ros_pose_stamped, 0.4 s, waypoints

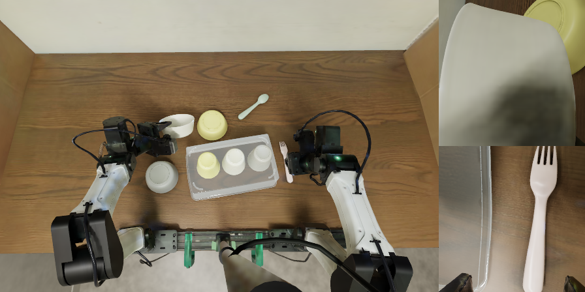R 247 -233 115, 31 18 -93, 18 -97 -13, 48. L 347 175 145, 60 -64 -48, -68 -9 -73, 46. Camera 33 15 910, 32 0 -95, -1 -100 0
right_pose: {position: {x: 0.2475, y: -0.2333, z: 0.1152}, orientation: {x: -0.980, y: -0.077, z: -0.165, w: 0.081}}
right_gripper: {position: 0.0477}
left_pose: {position: {x: 0.3473, y: 0.1749, z: 0.1451}, orientation: {x: -0.538, y: 0.672, z: -0.507, w: 0.040}}
left_gripper: {position: 0.0463}

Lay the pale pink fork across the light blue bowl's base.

right_pose: {position: {x: 0.2455, y: -0.2488, z: 0.0828}, orientation: {x: -0.984, y: -0.055, z: -0.168, w: 0.026}}
right_gripper: {position: 0.0487}
left_pose: {position: {x: 0.3661, y: 0.1913, z: 0.1291}, orientation: {x: -0.548, y: 0.671, z: -0.499, w: 0.016}}
left_gripper: {position: 0.0027}
